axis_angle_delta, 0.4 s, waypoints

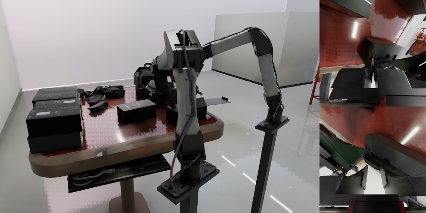R 307 -4 110, 15 49 -86, 12 -87 -48, 41. L 334 57 86, 29 -47 -83, 11 -85 52, 0. Camera -371 769 469, 70 -62 -36, -67 -74 -1

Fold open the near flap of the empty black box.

right position: -1.8 0.9 0.9; rotation: 0.56 0.74 0.39 4.8; gripper: 4.0
left position: -0.1 0.9 -1.5; rotation: 0.88 0.41 0.25 3.8
